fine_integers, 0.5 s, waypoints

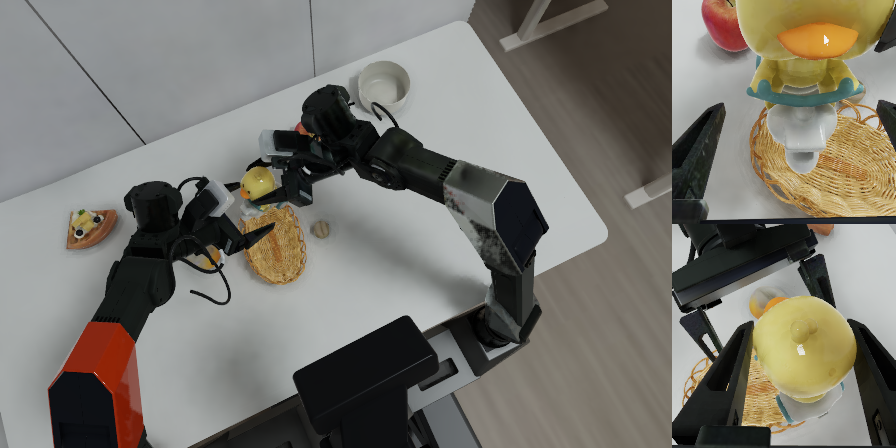R 374 -11 203, 24 87 -42, 96 -27 -1, 54. L 368 10 139, 21 -85 -49, -97 -24 0, 92. Camera 55 1 901, 27 -13 -95, -44 -90 0
37407,-1070,20276,-17699,-13239,-11120,5358,36767,998,13896,17930,-14005,10495,9160

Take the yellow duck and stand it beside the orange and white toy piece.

37408,-1070,20276,-17700,-13239,-11119,1321,36885,287,13690,18016,-14138,10467,8728
